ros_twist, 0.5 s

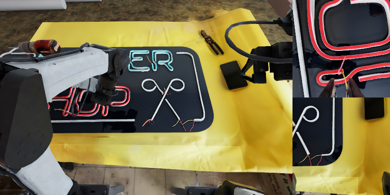R 267 -271 315, 46 1 -89, 2 -100 0, 98. L 331 192 73, 4 42 -91, 100 -9 0, 16. Camera 47 -2 566, 52 2 -86, 2 -100 -1

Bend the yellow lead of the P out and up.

right_twist: {linear: {x: 0.000, y: 0.000, z: 0.000}, angular: {x: 0.00, y: 0.00, z: 0.00}}
right_gripper: {position: 0.098}
left_twist: {linear: {x: 0.000, y: 0.001, z: -0.001}, angular: {x: 0.01, y: 0.00, z: 0.00}}
left_gripper: {position: 0.016}
